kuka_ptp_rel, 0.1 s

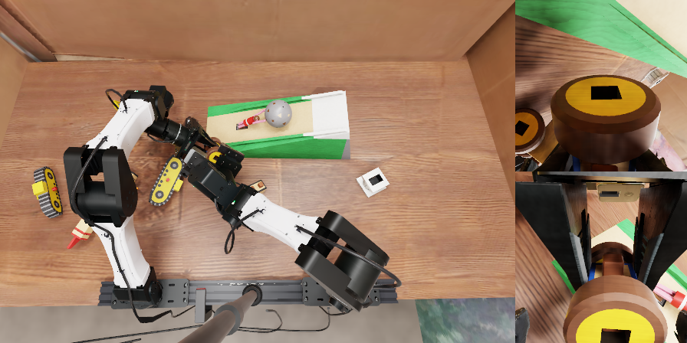R joints 54 104 60 0 29 -20, 346 78 108, 78 24 -57, 59 -56 58, 86. L joints -4 127 97 -72 54 -30, 376 92 101, -18 -80 -57, 59 -55 59, 31. Camera 53 -33 850, 33 0 -95, -1 -100 0

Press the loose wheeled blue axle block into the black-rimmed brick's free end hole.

R: PTP_REL {A1 -0.04, A2 0.02, A3 0.22, A4 -0.02, A5 -0.07, A6 -0.06}
R: GRIP(87.6)
L: GRIP(0.0)
